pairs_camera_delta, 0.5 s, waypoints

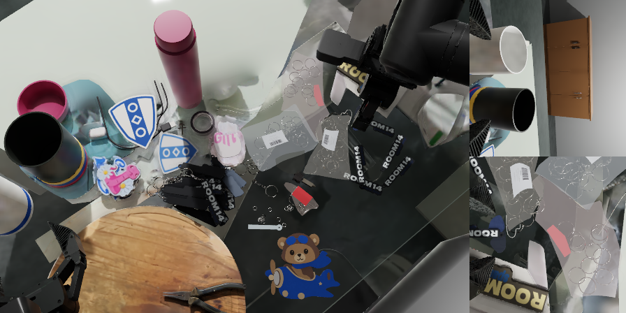R 257 -94 1005, -1 28 96, 38 -89 26, 56. L -341 115 784, -48 -72 50, 87 -48 15, 95. Camera 976, 0 -28 -96

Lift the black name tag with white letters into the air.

R: position x=+6 y=+6 z=+6 rotation rx=-0.1 ry=+0.7 rz=-0.1 grip=-33
